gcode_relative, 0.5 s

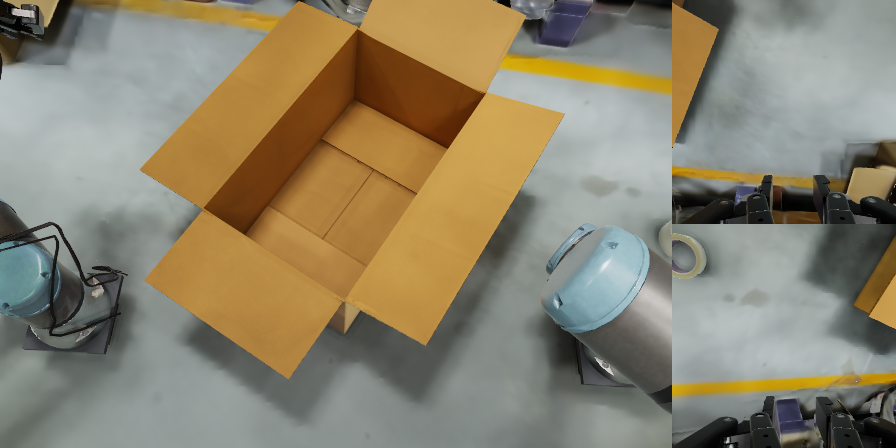R 391 -576 484, 42 10 -90, 9 98 15, 38. L 348 530 505, 47 2 -88, -2 100 1, 37. Camera -255 -1 1157, 41 2 -91, 6 -100 0

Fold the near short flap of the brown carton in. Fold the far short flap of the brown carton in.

T1 G91 G1 X21.6 Y37.6 Z-27.4 A14.2 B5.6 C-10.4 S0.0
T2 G91 G1 X-54.8 Y-131.7 Z-26.5 A0.6 B-0.7 C-0.5 S0.3
